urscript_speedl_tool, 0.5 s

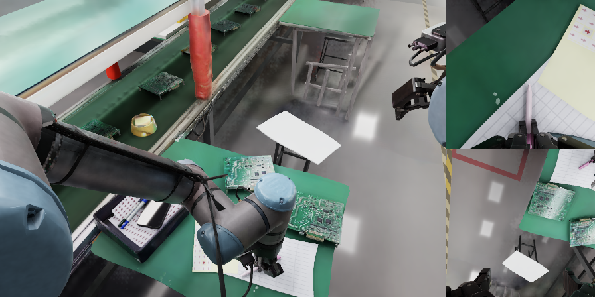R 367 335 432, 7 88 46, -99 1 12, 88. L 96 739 335, 0 100 0, -45 0 89, 8. Camera 756, 0 70 72, 100 0 0

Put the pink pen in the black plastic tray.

speedl(in_tool([0.000, 0.000, 0.000, 0.00, 0.00, 0.00]), a=5) # right
rq_move(0) # right
speedl(in_tool([0.039, 0.058, -0.125, -0.03, 0.01, -0.11]), a=5) # left
rq_move(255) # left
